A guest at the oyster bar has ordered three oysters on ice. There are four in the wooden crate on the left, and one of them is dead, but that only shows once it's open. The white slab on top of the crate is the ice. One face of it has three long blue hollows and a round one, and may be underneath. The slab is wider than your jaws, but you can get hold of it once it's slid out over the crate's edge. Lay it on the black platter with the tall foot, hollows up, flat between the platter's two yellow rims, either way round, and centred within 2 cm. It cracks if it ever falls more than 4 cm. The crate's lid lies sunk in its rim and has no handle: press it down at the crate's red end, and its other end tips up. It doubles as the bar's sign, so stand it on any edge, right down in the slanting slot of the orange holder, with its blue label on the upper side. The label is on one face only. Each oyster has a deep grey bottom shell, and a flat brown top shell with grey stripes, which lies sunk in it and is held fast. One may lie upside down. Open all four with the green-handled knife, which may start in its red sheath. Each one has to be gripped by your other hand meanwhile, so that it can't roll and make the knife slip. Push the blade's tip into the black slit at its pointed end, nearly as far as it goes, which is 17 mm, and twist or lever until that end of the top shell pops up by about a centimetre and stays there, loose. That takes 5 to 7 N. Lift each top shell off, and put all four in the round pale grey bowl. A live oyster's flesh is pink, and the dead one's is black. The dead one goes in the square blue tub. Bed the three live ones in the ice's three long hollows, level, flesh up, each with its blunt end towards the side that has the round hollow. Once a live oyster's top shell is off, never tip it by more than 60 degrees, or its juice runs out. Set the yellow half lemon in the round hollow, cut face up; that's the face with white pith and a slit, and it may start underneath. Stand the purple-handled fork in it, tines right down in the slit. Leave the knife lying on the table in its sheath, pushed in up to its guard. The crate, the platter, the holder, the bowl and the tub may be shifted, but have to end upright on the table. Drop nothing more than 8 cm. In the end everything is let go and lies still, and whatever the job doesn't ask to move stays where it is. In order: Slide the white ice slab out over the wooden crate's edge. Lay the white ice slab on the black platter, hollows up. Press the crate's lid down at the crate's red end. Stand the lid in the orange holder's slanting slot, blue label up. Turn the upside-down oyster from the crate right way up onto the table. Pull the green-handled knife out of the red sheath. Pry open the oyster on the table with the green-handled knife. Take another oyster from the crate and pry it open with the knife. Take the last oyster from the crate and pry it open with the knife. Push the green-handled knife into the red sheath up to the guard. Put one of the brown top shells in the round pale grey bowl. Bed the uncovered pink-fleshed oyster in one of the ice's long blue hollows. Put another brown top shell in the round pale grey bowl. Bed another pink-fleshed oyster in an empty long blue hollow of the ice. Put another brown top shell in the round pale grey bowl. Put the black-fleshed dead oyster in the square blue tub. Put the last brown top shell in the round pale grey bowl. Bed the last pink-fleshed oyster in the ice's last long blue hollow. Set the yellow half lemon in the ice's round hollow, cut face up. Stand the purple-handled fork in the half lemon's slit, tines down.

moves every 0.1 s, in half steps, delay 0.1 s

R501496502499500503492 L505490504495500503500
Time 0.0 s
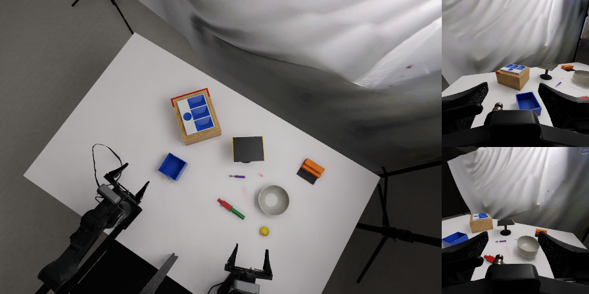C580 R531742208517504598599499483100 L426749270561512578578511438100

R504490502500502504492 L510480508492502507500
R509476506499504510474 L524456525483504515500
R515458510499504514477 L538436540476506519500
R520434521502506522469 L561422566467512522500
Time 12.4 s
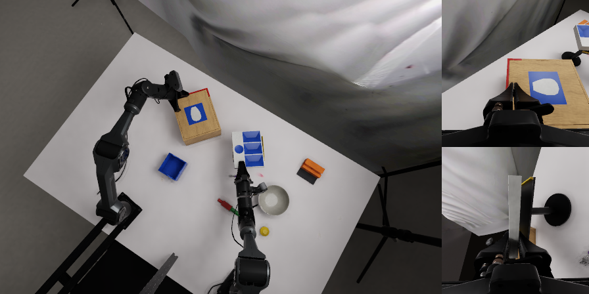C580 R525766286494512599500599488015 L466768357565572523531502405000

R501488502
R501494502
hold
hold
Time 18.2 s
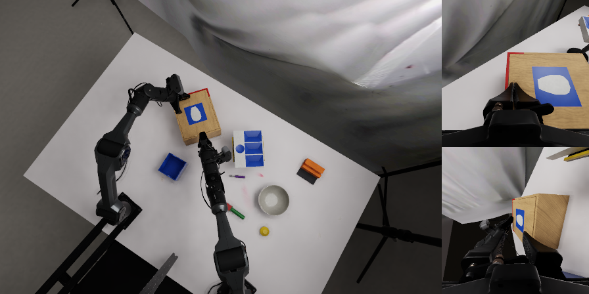C580 R485759313477529593508596472035 L467775357566572524531503405000

R494510506 L499516498
R497508502 L499516498
R498508501 L501514497
R498508501 L501514497
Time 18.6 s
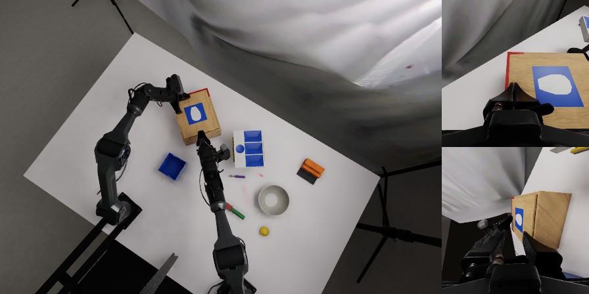C580 R484760314477530592509595471035 L467776358566571524531503405000

R498508501 L501510497
R500506500 L498506497
L498502497
hold
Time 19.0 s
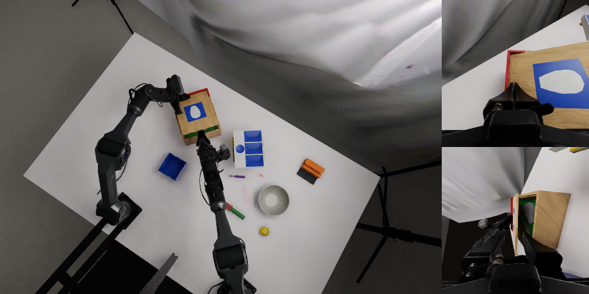C580 R484761314476531592510595471035 L466777358566572524532502405000

hold
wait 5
R499502505
R498504508
R495506519
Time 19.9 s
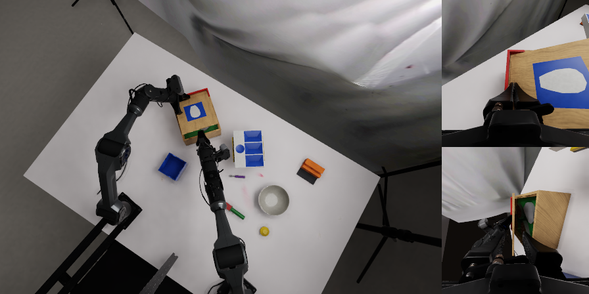C580 R484761314476531592510595471035 L466777358566572524532502405000

R493508527
R491510538499500498495
R490512541499500498495
R491512536
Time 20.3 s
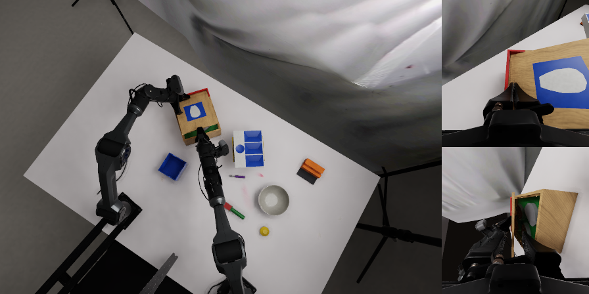C580 R482763319476531592510595471032 L466777358566572524532502405000

R493510530
R497506518
R499502510
R500500504
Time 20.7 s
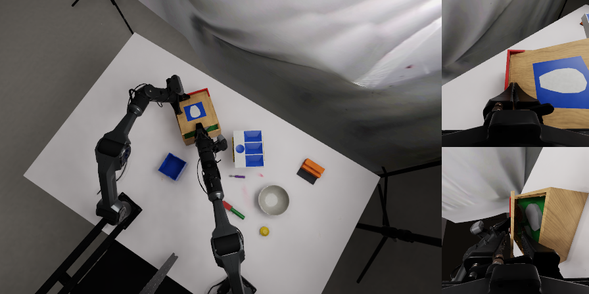C580 R481765324476532592511595470031 L466777358566572524532502405000

hold
hold
hold
R501498502501502502470
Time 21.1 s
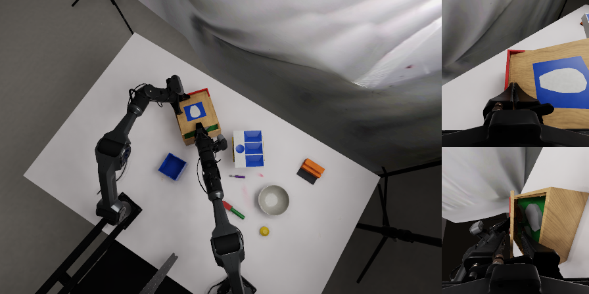C580 R481765324476532592511595470031 L466777358566572524532502405000

R501498502501502502470
R501498502500500500484
hold
hold
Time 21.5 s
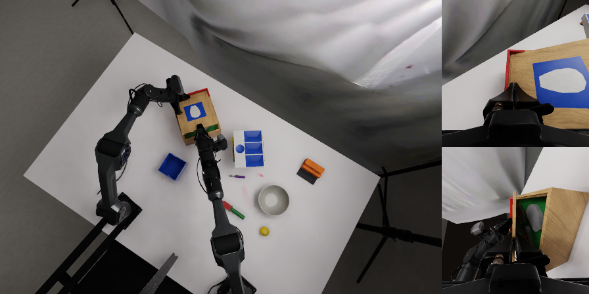C580 R481764324477531592510595470005 L466777358566572524532502405000

hold
hold
hold
R501498495 L502490499
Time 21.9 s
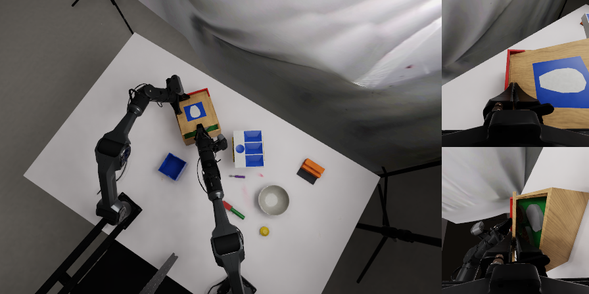C580 R481764324477531592510595470005 L466777358565572524532502405000

R503494489 L502482499
R506484475 L499464498499496498500
R510474463497500499496 L496446500500492500500
R526460454497504499496 L480434502498476504500
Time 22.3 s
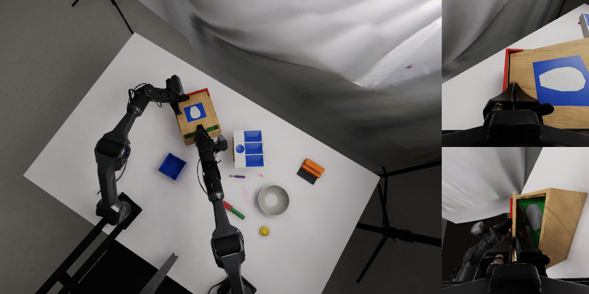C580 R482763323476532592511595470005 L466776356565573522531500405000

R539450453500506500496 L466424506500460507500
R568440459504510500496 L445432503500436507500
R594434466508516502496 L431444498501420509500
R633422476515524502496 L425446492508410502500
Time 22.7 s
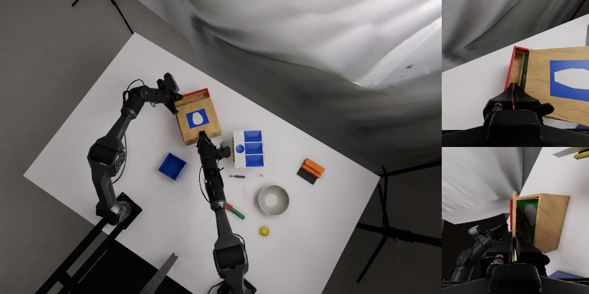C580 R486759314478535591511594467005 L458769354553579531552498414000

R666408484522530505496 L423438488517408497500
R680390485529534506496 L436432487523420488500
R664378478533532508496 L451428488529432482500
R652372466533530504496 L473436493526454482500
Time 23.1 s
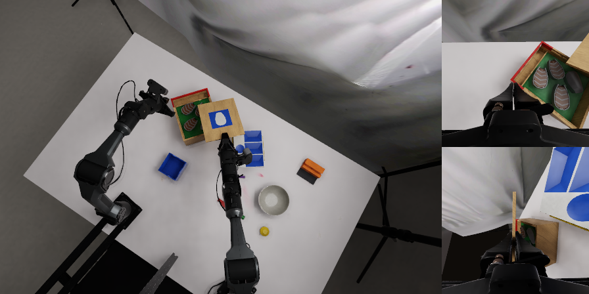C580 R511749311492529595505596471005 L445764349530580553585503447000

R649368457533530504496 L490444499524470481500
R651378444523530503496 L502456508518486487500
R653390433514532501496 L511462510514494489500
R649418422499532503496 L514466512514498492500
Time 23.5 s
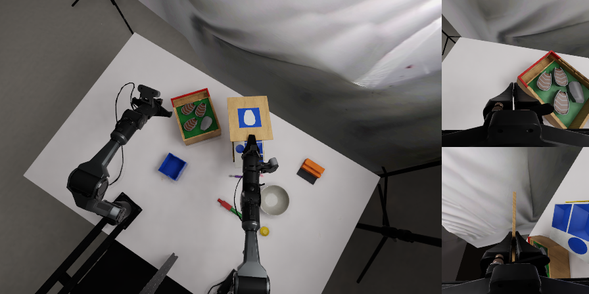C580 R536732305508518598499598482005 L441760347523575562593502463000

R644446413488532503496 L514468512512500493500
R642470414476532507496 L514468512512500493500
R643482416473534509496 L514468512512500493500
R645498426466534514496 L513472511510500494500
